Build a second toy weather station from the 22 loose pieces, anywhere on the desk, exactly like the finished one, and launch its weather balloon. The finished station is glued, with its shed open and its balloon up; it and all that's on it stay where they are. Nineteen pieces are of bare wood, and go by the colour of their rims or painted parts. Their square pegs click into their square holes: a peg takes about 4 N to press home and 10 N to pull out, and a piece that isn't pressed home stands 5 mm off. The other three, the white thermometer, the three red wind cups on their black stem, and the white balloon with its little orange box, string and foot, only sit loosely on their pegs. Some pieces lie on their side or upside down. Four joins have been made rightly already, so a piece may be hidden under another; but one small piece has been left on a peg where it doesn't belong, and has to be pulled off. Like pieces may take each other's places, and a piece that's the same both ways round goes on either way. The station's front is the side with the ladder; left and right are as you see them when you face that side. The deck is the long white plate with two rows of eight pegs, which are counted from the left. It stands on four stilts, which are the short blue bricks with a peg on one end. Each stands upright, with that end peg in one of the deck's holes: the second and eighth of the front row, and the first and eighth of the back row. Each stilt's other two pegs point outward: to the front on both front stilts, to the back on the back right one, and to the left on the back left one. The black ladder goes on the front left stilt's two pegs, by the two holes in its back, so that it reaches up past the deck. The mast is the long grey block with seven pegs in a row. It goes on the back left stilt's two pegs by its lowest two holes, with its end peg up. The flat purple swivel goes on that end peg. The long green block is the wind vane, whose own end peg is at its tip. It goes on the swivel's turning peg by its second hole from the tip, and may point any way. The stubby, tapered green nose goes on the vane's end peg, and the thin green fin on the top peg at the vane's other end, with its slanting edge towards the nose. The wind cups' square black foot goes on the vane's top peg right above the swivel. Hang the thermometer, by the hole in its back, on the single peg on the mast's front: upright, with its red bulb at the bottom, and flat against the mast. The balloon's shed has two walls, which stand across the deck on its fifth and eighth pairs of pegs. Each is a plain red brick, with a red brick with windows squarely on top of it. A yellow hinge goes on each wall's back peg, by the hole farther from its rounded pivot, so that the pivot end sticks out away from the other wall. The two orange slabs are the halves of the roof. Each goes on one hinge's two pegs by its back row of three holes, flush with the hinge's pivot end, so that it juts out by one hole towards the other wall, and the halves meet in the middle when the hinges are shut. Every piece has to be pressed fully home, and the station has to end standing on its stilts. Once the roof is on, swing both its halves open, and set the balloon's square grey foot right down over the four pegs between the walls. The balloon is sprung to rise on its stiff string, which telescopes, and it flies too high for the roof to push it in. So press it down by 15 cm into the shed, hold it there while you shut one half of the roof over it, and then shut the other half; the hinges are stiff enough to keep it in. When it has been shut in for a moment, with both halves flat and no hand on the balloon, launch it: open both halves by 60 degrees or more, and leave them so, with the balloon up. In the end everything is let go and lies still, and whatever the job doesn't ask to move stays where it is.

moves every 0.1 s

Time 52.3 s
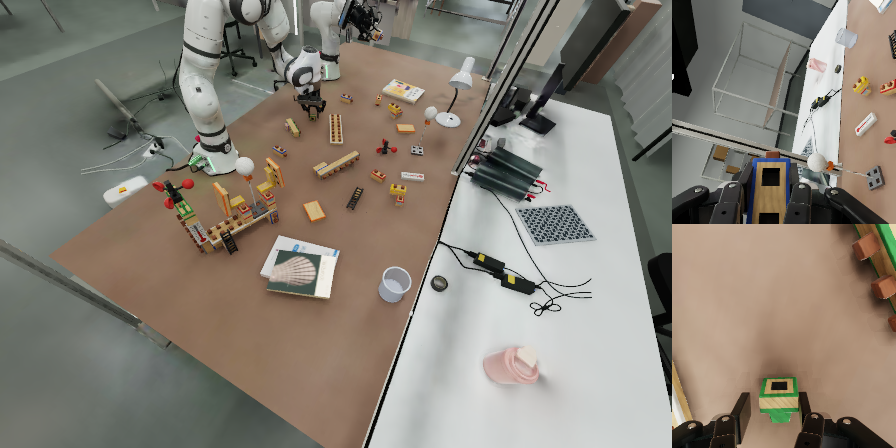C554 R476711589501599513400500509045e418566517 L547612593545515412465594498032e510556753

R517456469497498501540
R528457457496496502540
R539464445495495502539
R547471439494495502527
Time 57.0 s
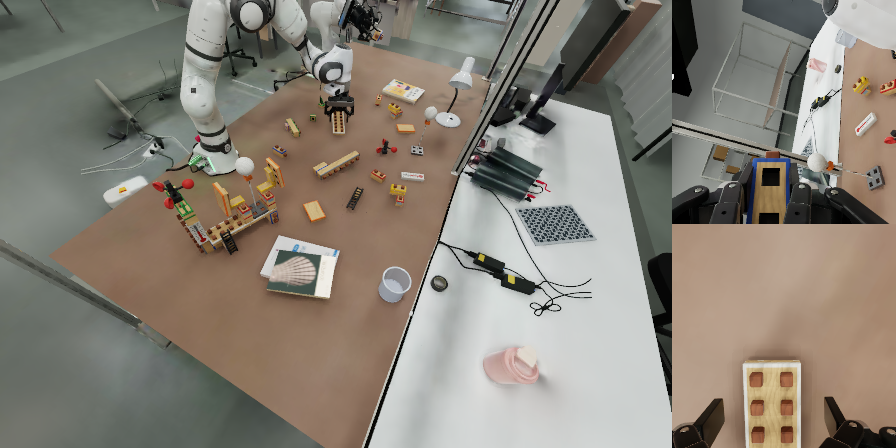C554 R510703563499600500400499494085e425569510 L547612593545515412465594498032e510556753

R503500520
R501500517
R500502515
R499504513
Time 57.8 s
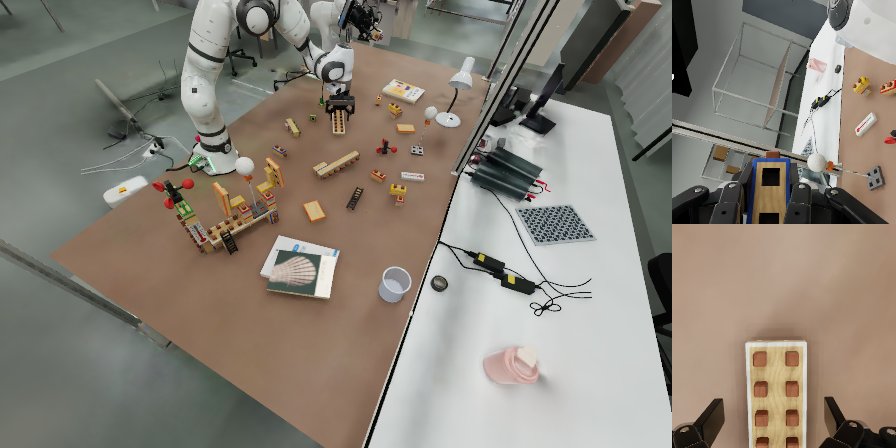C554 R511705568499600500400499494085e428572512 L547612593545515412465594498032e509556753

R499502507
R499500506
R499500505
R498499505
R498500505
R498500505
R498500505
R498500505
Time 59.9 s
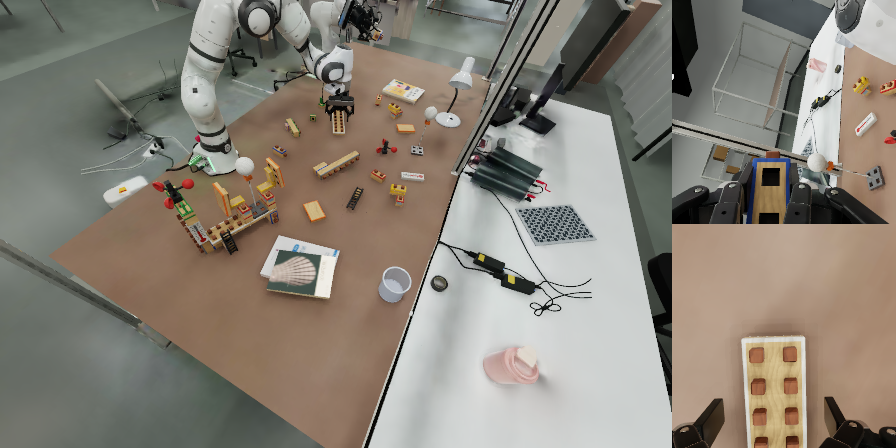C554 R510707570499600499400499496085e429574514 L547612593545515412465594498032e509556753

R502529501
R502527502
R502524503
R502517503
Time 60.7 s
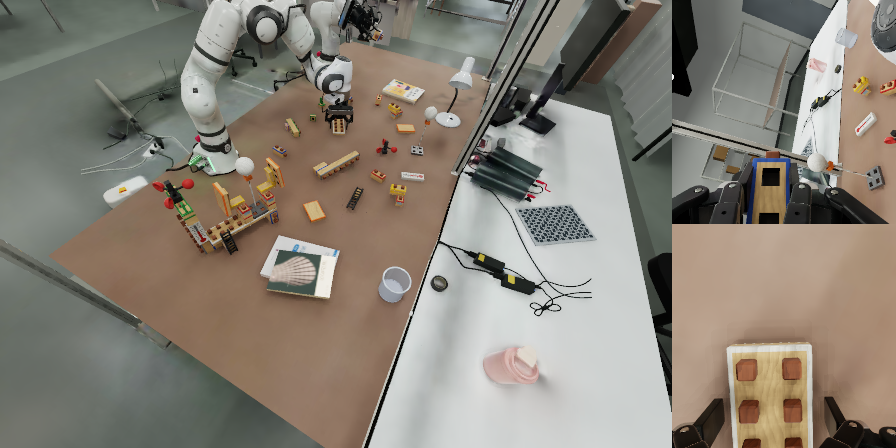C554 R510718570498600499400498496085e433579516 L547612593545515412465594498032e509556753

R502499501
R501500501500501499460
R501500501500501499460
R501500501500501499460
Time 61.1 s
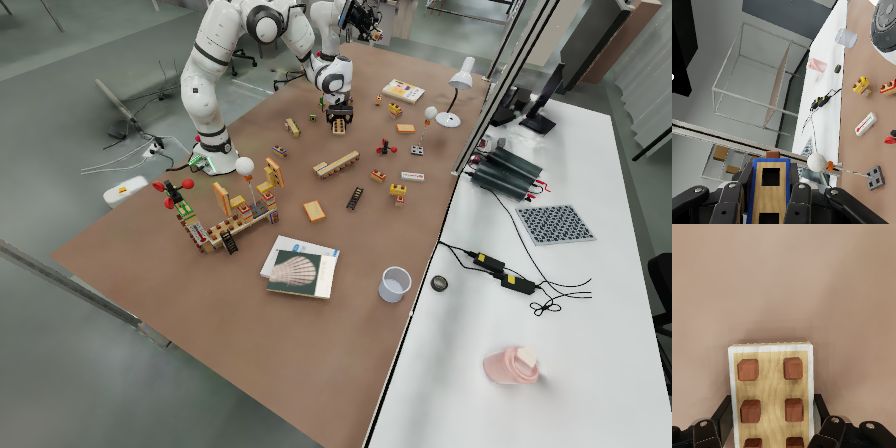C554 R510717570499600499400499497066e433579516 L547612593545515412465594498032e509556753

R501500501501500499460
R501500501501500499460
R501500501501500499460
R501500501501500499460
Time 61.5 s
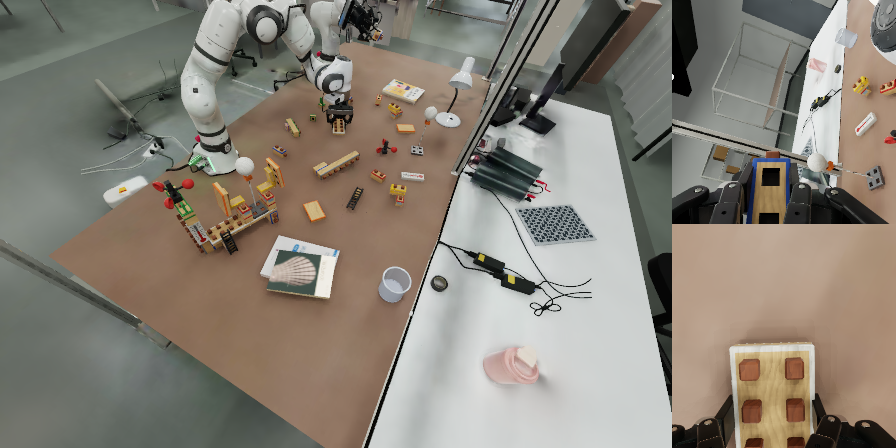C554 R510717570499600499400499497064e433579516 L547612593545515412465594498032e509556753

hold
hold
hold
hold
R499496500
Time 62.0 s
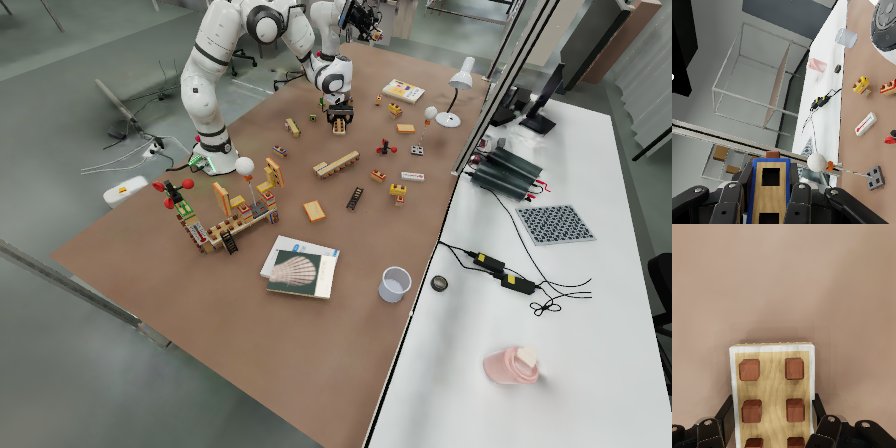C554 R511717570500600500400500497064e433579516 L547612593545515412465594498032e509556753

R498492500
R497485499
R497479499
R497472499
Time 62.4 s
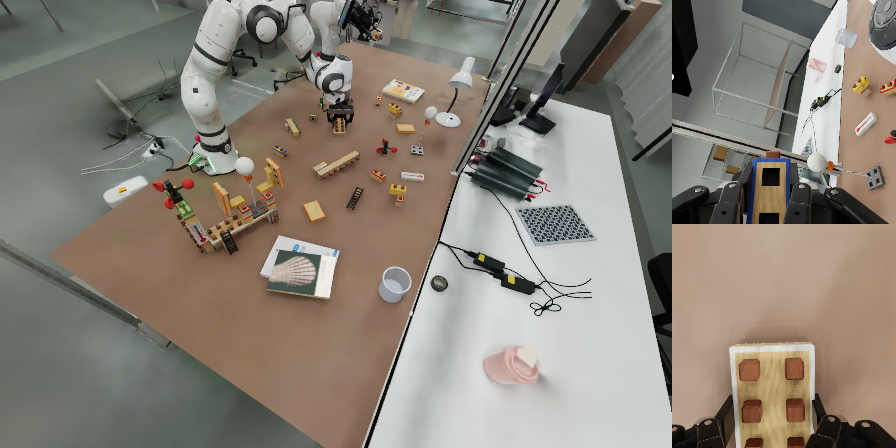C554 R512716571501600500400501497064e433578516 L547612593545515412465594498032e509556753

R496468499
R494470498
R492474497
R490481498
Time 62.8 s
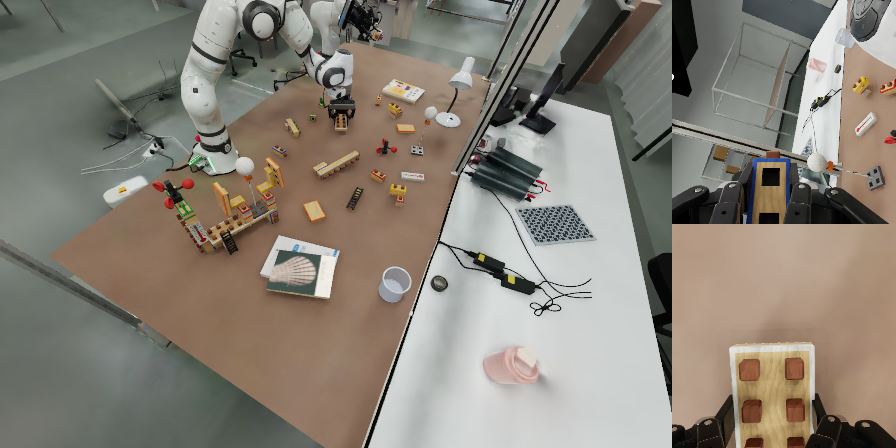C554 R513710571502600500400502497064e431576515 L547612593545515412465594498032e509556753

R489487498
R489490498
R489491498500500503490
R489491498500500503490
R489491499
R489491499
R489491499
R489491499
R489491499
R489491499
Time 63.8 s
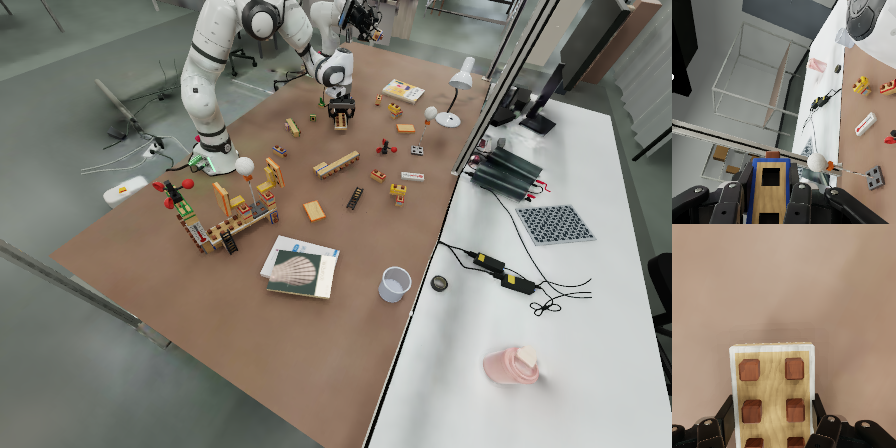C554 R512710570501600499400501497064e430575515 L547612593545515412465594498032e509556753

R491491499
R493492498
R496495498
R498498498
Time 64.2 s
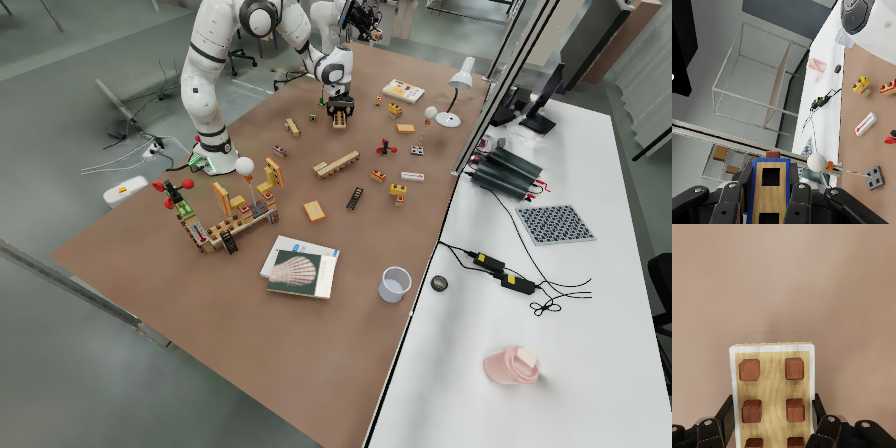C554 R511707570500600499400500497064e429574514 L547612593545515412465594498032e509556753

R499500498
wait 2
R500494499506502500490
R500487500510503498490
R501477500517506496490
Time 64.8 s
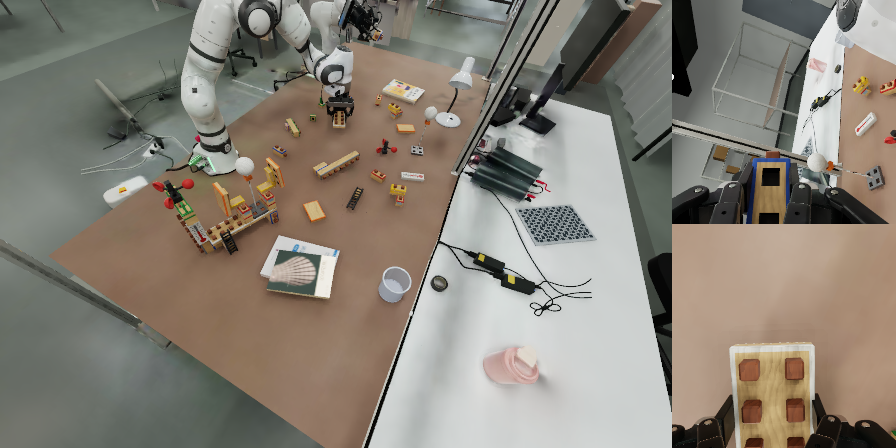C554 R511706571500600506400500500064e428572512 L547612593545515412465594498032e509556753

R500470499522508495490
R499463498526509495490
R499459496529510494490
R499457495530511495490
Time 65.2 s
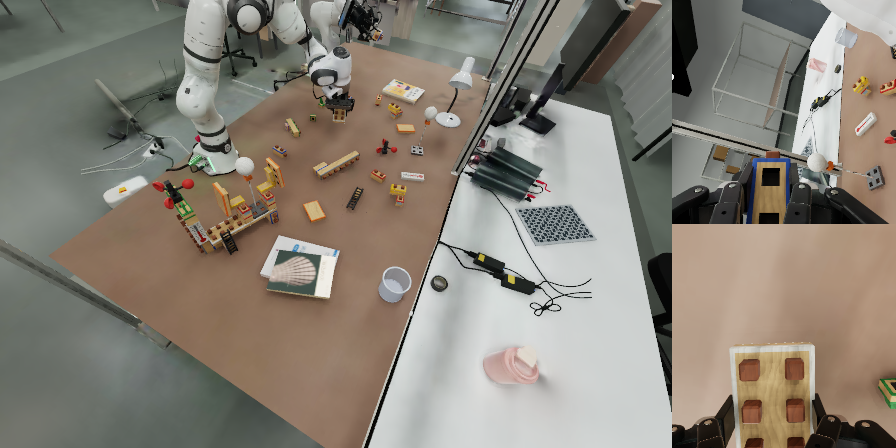C554 R511695573505594535401501511064e424567502 L547612593545515412465594498032e510556753

R499458494530511495490 Le507502502
R501458495529511497490 Le507502502
R503458497529511497490
R505457499530510499490
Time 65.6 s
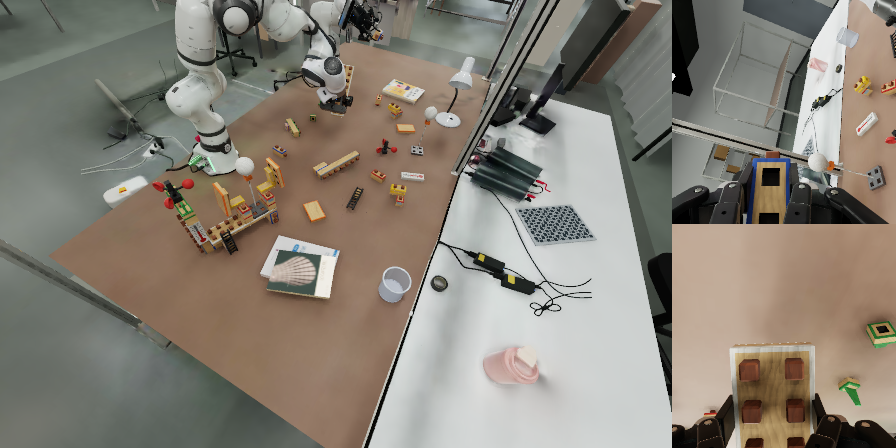C554 R510683572512577563403498522064e420562490 L547612593546515412465594498032e510556753

R505456500531509500490
R505454501533508501490
R507453502534508502490
R507453503534507502490 L499498501
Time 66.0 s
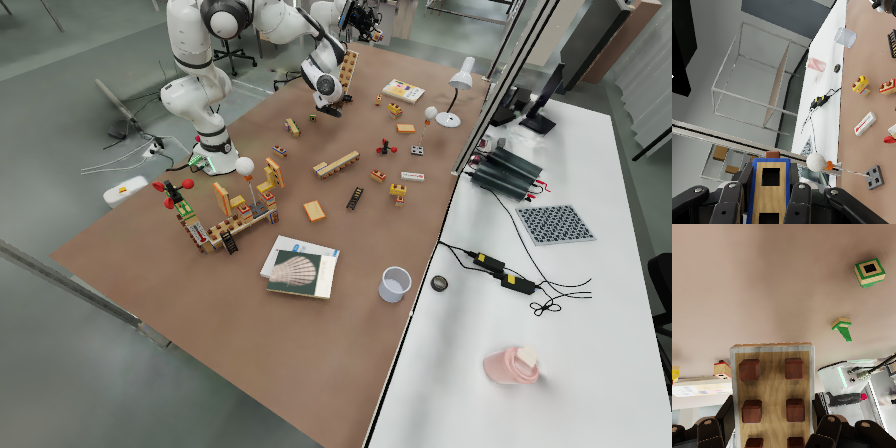C554 R509671572518553583405487528064e417561480 L547613592545515412465594498032e511556752

R508453504534506503490 L500498502
R509457504532504503490 L500497502e507503505
R510461504530503502490 L500497502e508504506
R513470503525503502490 L499497502
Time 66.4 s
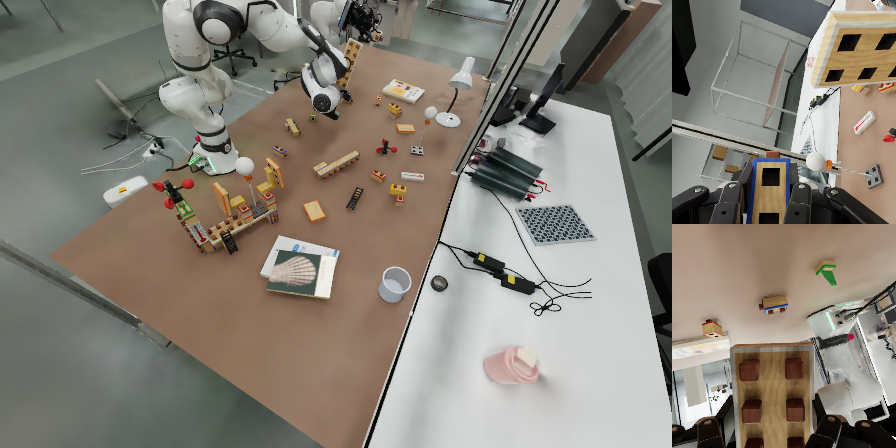C554 R509661572520528594407476527064e416562473 L547614592546516412465594499032e512556752

R514477502522502502490 L499496502
R513483503516502501490 L499495503
R514486502512502500490 L499495503
R514488502508502499490 L492507501
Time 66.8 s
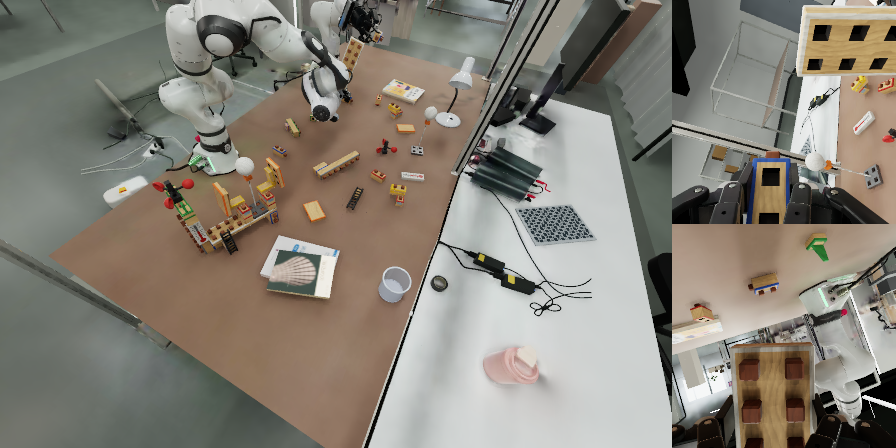C554 R509659572520517596407471524064e419566468 L547614592546516412465594499032e513556752

R514488502506501499490 L486518499
R514488501505501499490 L475539496
R514488501505501499490 L467557493499499500490
R514488501504501499490 L461573489
